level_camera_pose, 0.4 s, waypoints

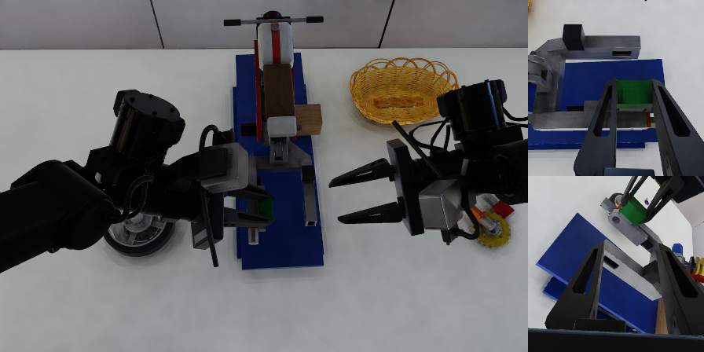R 97 523 230, -96 22 -15, -25 -63 73, 43. L -2 538 225, 87 50 4, 3 4 -100, 28. Camera 684, 0 89 45, 100 0 0
R524631307404522485475437573043 L500634306587550504503504400028

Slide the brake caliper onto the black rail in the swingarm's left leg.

R524631307403522485475437573043 L500634310587550507504507400000
